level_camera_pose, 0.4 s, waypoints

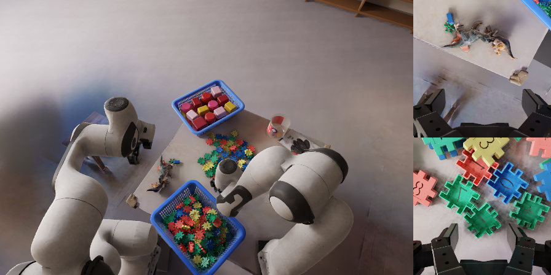R 93 1196 385, 0 100 0, 82 0 -57, 56. L -263 908 464, -2 100 2, -8 2 -100, 85. Camera 1217, 1 86 51, 100 -1 0
R523799346500600500582500443056 L434727366498600502492502400085

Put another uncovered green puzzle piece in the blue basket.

R523800346500600500582500443014
